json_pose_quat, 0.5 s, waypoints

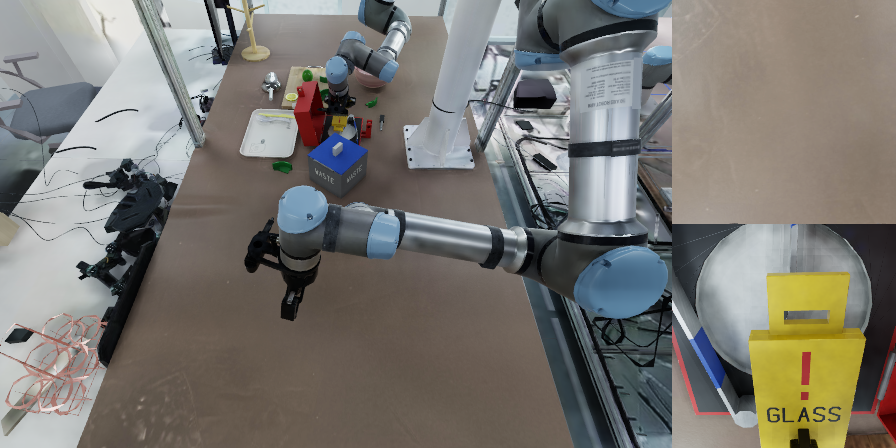R 398 -158 73, -5 -48 -87, 100 -10 0, 9. L 475 804 275, 11 5 -99, -21 -97 -7, 87. Camera 377 1125 1005, 2 -58 -81, -100 -3 0
{"right": {"position": [0.398, -0.158, 0.073], "rotation": [0.169, 0.717, 0.650, -0.185], "gripper": 0.009}, "left": {"position": [0.475, 0.804, 0.275], "rotation": [0.030, -0.992, 0.108, -0.054], "gripper": 0.087}}

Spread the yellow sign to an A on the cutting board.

{"right": {"position": [0.381, -0.157, 0.088], "rotation": [0.170, 0.716, 0.651, -0.186], "gripper": 0.000}}
